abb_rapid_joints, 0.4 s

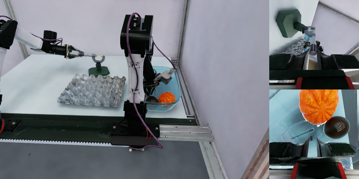R joints -7 91 53 -62 23 113, 223 -369 34, -19 -37 -91, -88 47 0, 25. L joints -12 126 84 11 58 -81, 467 46 144, 28 -93 -26, 34 -15 93, 24. Camera -552 -333 565, 84 5 -55, 5 -100 0
T_ROB_R: MoveAbsJ [-7.1,91.1,53.4,-61.9,23.0,112.7], vmax, fine, tool0;
T_ROB_R: g_MoveTo 24.9;
T_ROB_L: MoveAbsJ [-11.6,125.7,84.4,11.2,58.2,-80.5], vmax, fine, tool0;
T_ROB_L: g_MoveTo 23.8;

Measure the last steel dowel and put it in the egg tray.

T_ROB_R: MoveAbsJ [-7.1,92.7,52.5,-58.9,22.8,112.8], vmax, fine, tool0;
T_ROB_R: g_MoveTo 25.5;
T_ROB_L: g_MoveTo 0.0;
